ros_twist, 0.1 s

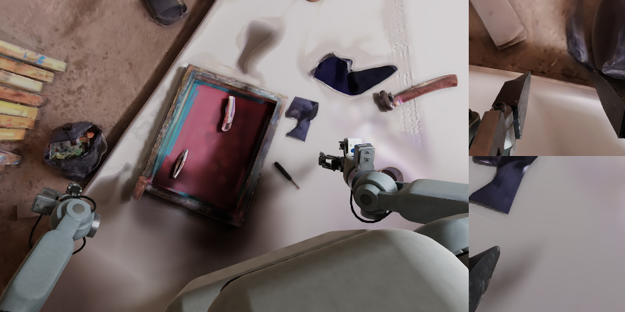R 273 -345 106, 51 -13 -85, -26 -97 0, 101. L 411 474 79, 41 31 -86, 77 -63 14, 50. Camera 129 35 1206, 21 -7 -98, -32 -95 0

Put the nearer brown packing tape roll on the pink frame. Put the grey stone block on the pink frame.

right_twist: {linear: {x: -0.100, y: -0.101, z: 0.003}, angular: {x: -0.03, y: -0.03, z: 0.26}}
right_gripper: {position: 0.101}
left_twist: {linear: {x: 0.005, y: 0.141, z: -0.018}, angular: {x: 0.00, y: 0.00, z: 0.61}}
left_gripper: {position: 0.070}
